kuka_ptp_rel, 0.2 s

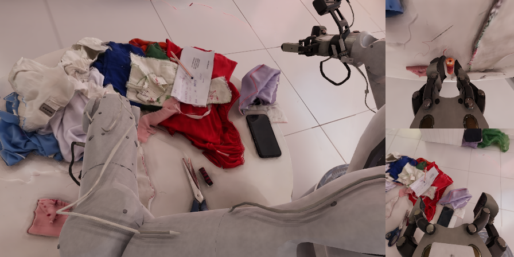R joints -90 -80 93 -126 -77 -4 64, 453 -242 298, 79 13 -60, 16 -99 -1, 121. L joints 52 -57 -34 -63 44 -8 -78, 322 329 19, -23 14 -96, -53 -85 0, 18. Camera 62 462 822, 36 -46 -81, -44 -85 28

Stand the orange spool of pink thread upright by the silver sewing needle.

L: PTP_REL {A1 0.16, A2 2.63, A3 -0.85, A4 -5.31, A5 -1.20, A6 1.34, A7 -3.04}
L: GRIP(4.0)
